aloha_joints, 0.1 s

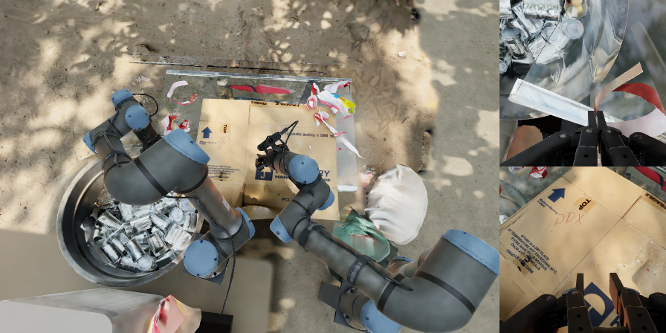R joints -26 -102 -112 -21 85 7, 419 209 199, 33 47 -82, 82 -57 0, 27. L joints -32 -117 -99 -88 95 6, 331 622 43, -37 -43 -82, 76 -65 0, 3. Camera 53 148 1246, 28 9 -96, 29 -96 0
[-0.563, -2.046, -1.721, -1.540, 1.655, 0.109, 0.03, -0.448, -1.783, -1.962, -0.363, 1.482, 0.114, 0.31]

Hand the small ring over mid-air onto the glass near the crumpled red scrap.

[-0.564, -2.052, -1.719, -1.541, 1.658, 0.107, 0.00, -0.448, -1.783, -1.962, -0.363, 1.482, 0.114, 0.32]
